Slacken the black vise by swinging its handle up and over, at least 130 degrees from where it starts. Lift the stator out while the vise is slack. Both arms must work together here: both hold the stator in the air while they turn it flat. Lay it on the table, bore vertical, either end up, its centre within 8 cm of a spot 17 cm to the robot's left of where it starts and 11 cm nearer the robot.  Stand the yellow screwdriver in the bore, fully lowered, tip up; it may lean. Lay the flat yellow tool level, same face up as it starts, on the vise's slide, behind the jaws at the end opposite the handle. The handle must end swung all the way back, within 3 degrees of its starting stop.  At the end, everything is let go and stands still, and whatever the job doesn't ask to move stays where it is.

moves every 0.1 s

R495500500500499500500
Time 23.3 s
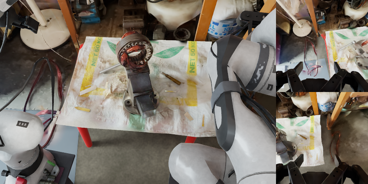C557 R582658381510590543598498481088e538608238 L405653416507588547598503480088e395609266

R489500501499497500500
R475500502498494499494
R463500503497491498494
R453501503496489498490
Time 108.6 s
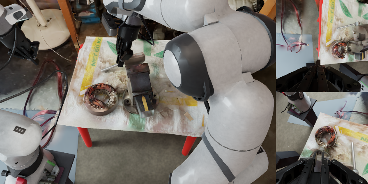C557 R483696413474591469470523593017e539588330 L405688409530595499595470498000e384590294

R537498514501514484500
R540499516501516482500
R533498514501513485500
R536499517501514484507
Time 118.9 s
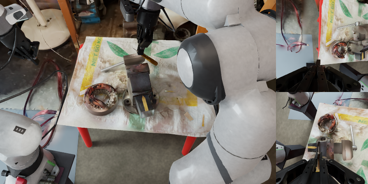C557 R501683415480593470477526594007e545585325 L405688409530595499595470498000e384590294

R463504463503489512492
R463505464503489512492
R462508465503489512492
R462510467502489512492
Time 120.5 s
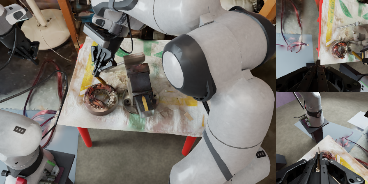C557 R459694398455578456433503575007e538589331 L405688409530595499595470498000e384590294

R490515500501498503492
R493513499
R494513499501499501492
R495513500501499501492
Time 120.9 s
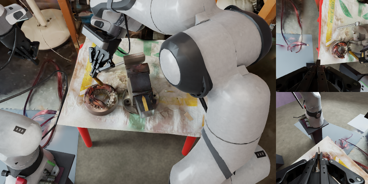C557 R457697399454577455432501573007e537590334 L405688409530595499595470498000e384590294

R494513500501498502492
R495512500
R497511499
R499509498
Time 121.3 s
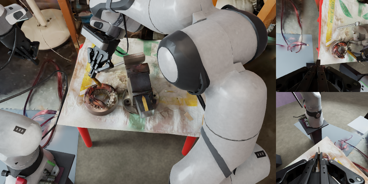C557 R456698400453576454430500571007e537592336 L405688409530595499595470498000e384590294

R500507497
R501506497
R501506496
R501505496
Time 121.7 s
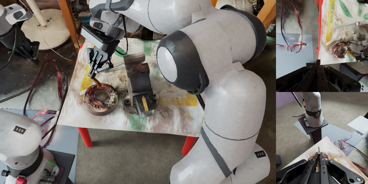C557 R455699400453576455430500572007e536592336 L405688409530595499595470498000e384590294

R502504496
R503503497
R503501498
R503499499
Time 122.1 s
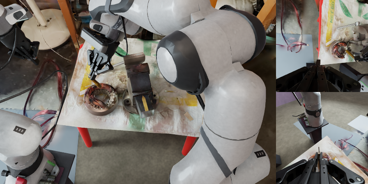C557 R455701399453576455430500572007e536592336 L405688409530595499595470498000e384590294

R502498499
R502497499
R501497499
R501497498
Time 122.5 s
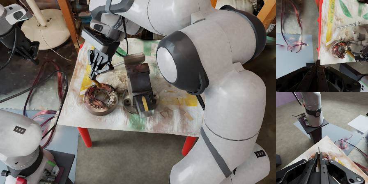C557 R456700399453576455431500572007e536592336 L405688409530595499595470498000e384590294

R501498498
hold
hold
hold
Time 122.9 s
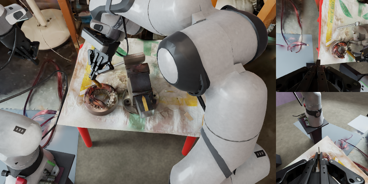C557 R456700399453576455431500572007e536591335 L405688409530595499595470498000e384590294

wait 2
R499503501
R499507501
R499516501
R498525501
R497535502
R496543502498500501492
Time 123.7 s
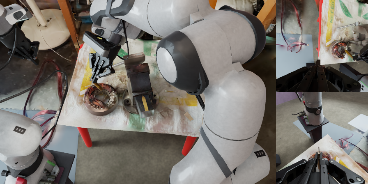C557 R456706398453577456431499572007e536592337 L405688409530595499595470498000e384590294

R495546503
R494546503
R494541504
R493536503499499502492
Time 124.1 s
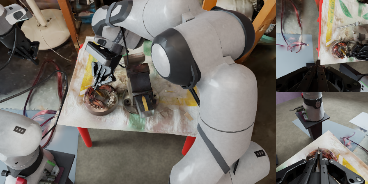C557 R457718398453576455431500572007e534596342 L405688409530595499595470498000e384590294

R493529503
R493524504
R493520504
R493517504
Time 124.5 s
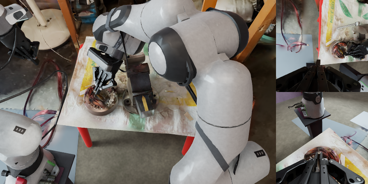C557 R457725398453575454430500572007e533599346 L405688409530595499595470498000e384590294

R493513504
R493511504
R493507505
R492505505
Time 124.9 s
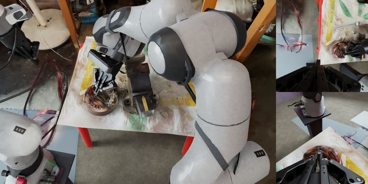C557 R457727398453575454430500572007e532600347 L405688409530595499595470498000e384590294

R492504505
R492504505
R493504505499500501514
R494504505499500501512
R496504504499500501511
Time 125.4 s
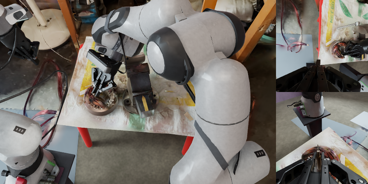C557 R455727398452575454430499572018e532601348 L405688409530595499595470498000e384590294

R498503503
R500501502
hold
R501498500
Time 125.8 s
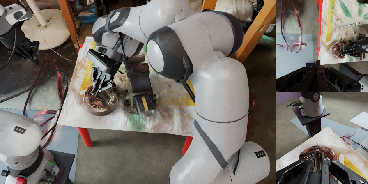C557 R455728399452574454431499572019e532602349 L405688409530595499595470498000e384590294

R501498498
R501498498
R501498498
R502498498
R502498498
R504495500
R506491503
R513481509
R519471514
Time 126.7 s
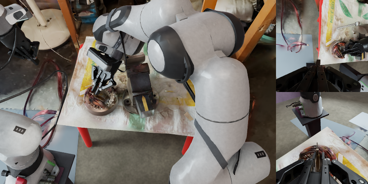C557 R455726401451574454431499572019e533601349 L405688409530595499595470498000e384590294

R522455515500499499521
R523444514500500498521
R517445508499500497532
R513451503499500497523
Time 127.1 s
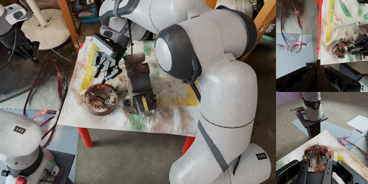C557 R460712406450574455430497572045e536597345 L405688409530595499595470498000e384590294

R508469498499500496514
R506485496499500496505
R506496496498501496500
R505501496498501496500
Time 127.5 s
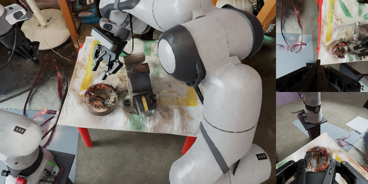C557 R460705406450574455430496571055e538595342 L405688409530595499595470498000e384590294

R505501496498501496500
R505501496498500496500
R504501497498500497500
R503500498
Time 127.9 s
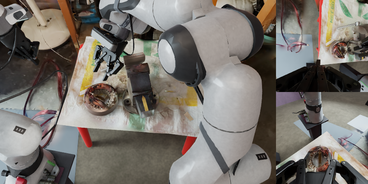C557 R462706405452574454430500572055e538595342 L405688409530595499595470498000e384590294

hold
hold
hold
hold
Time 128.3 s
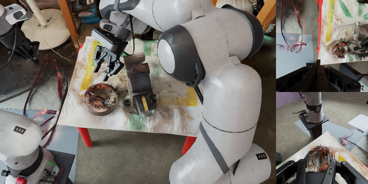C557 R462706405452575453430501572055e537595342 L405688409530595499595470498000e384590294

hold
hold
hold
hold
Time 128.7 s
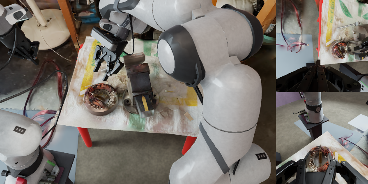C557 R462706405452575453430500572055e537595342 L405688409530595499595470498000e384590294

hold
hold
hold
hold
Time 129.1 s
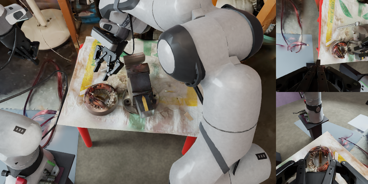C557 R462706405452575453430500572055e537595342 L405688409530595499595470498000e384590294

hold
hold
hold
hold
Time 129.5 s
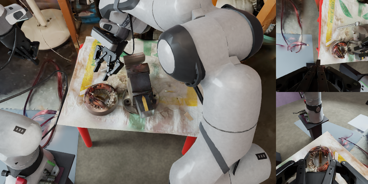C557 R462706405452575453430500572055e537595342 L405688409530595499595470498000e384590294

done
